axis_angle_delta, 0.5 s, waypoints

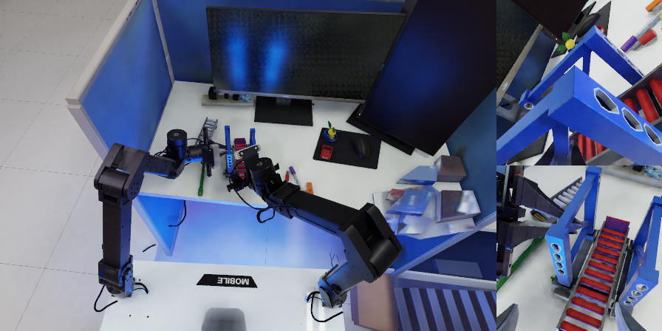R 346 -30 159, 75 43 -51, 49 -87 -1, 60. L 450 32 115, 34 -92 -17, -65 -10 -76, 7. Camera -171 -44 946, 56 0 -83, 4 -100 3

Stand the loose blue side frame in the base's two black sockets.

right position: 0.0 0.0 0.0; rotation: 0.20 -0.06 0.98 0.2; gripper: 6.0
left position: 0.0 0.0 -1.5; rotation: 0.16 0.54 -0.83 0.7; gripper: 0.0
